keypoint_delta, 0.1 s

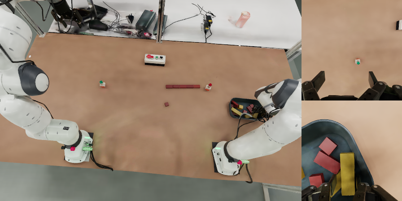R 827 1145 370, 0 100 0, 85 0 -52, 44. L -445 695 761, 8 100 -1, 99 -8 -11, 88. Camera 1178, 1 92 39, 100 -2 0

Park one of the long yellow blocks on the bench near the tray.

R500501499497500501505500497
